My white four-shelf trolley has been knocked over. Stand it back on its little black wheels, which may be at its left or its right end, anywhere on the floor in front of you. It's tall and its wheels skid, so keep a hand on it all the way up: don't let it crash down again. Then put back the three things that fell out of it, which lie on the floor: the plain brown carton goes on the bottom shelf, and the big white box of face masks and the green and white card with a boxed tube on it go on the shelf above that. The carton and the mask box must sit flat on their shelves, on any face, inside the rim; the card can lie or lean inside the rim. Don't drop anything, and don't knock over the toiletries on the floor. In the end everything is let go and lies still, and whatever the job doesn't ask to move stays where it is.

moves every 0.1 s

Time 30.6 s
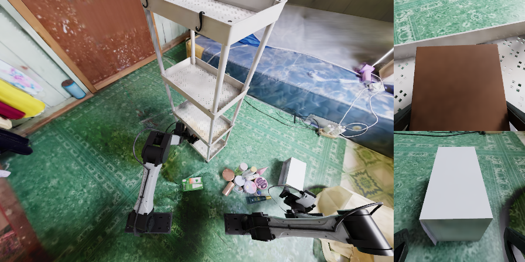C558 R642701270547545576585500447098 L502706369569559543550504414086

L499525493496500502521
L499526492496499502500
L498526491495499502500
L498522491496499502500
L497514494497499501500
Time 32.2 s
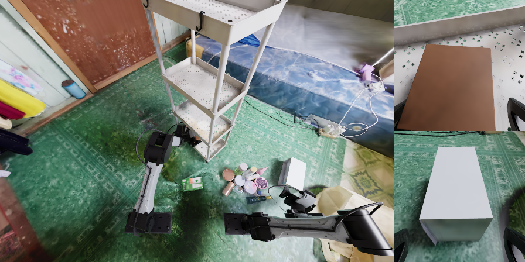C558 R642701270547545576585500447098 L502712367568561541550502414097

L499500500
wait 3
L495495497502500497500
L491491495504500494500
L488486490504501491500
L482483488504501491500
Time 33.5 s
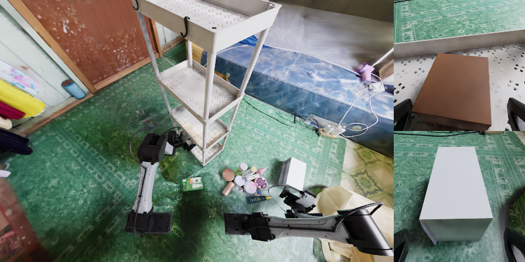C558 R642701270547545576585500447098 L493707359578540548551502414097

L476458485509503485500
L475459478508504487500
L476458476507505488500
L478458474508506490500
L481463471507507493461
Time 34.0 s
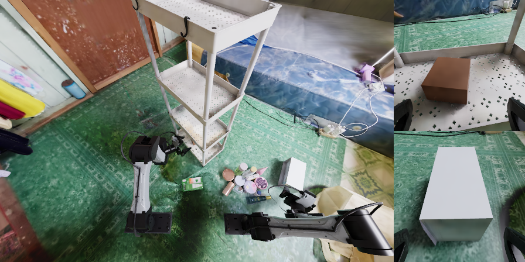C558 R642701270547545576585500447098 L483699347584524549550501413087

L482469467505507497461
L483472466506508499481
L489473480509506500500
L491478479509506503500
L492483473508506505500
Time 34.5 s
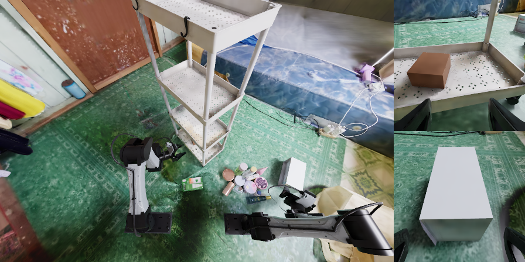C558 R642701270547545576585500447098 L478697333587525543545497411059

L489484466509507507500
L491483480511506506500
L492485480512506507500
L493489475510506508500
L492492467509507509500
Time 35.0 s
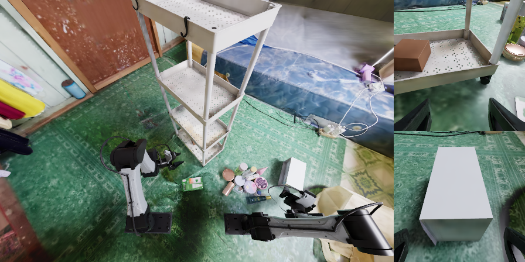C558 R642701270547545576585500447098 L475698317587533536540495409059

L494489481512506507500
L494490482513507509500
L494494476509507510500
L492497470509507512500
L493496484512506510500
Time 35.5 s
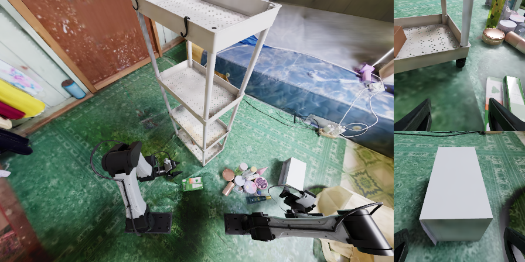C558 R642701270547545576585500447098 L474699303586542528533496406059

L492498484511507511500
L492501478508508512500
L491503472508508513500
L493501483509507510500
L493503482508508511500
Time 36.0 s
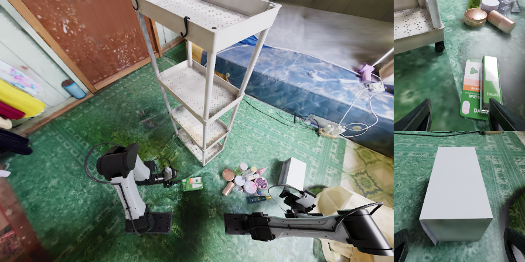C558 R642701270547545576585500447098 L472703290583553520525499403059

L494506478506509512500
L493507476505509512500
L497510476503509511500
L499510483504508509500
L501510487504507508500
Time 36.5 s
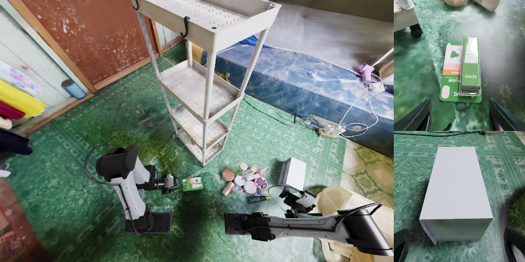C558 R642701270547545576585500447098 L471707281577563513516501401059

L503507491503506505500
L506506494501504503500
L508506499502503501500
L509506499
L509505497
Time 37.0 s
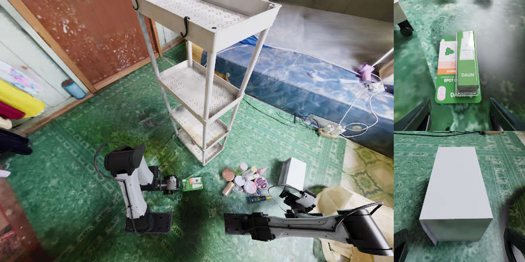C558 R642701270547545576585500447098 L473710279574566512511505401059

L509504498
L509503498
L508503497
L506502497
L504500497
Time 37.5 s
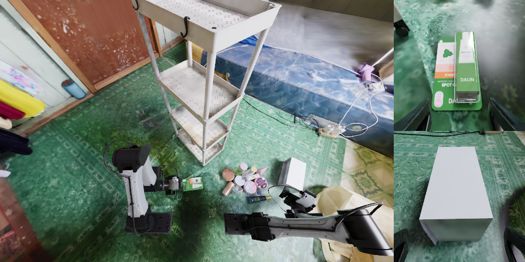C558 R642701270547545576585500447098 L475713279574566511512504401059

L503499498
L503498499
L502498499
L502498499
L502498499
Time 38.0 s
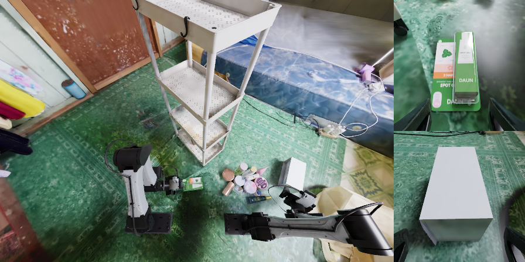C558 R642701270547545576585500447098 L476713279574566511512503401059

L502498500
L501498501
L501498502
L501498502
L501498502
L500498501
L500498502
L508504501
L516509500
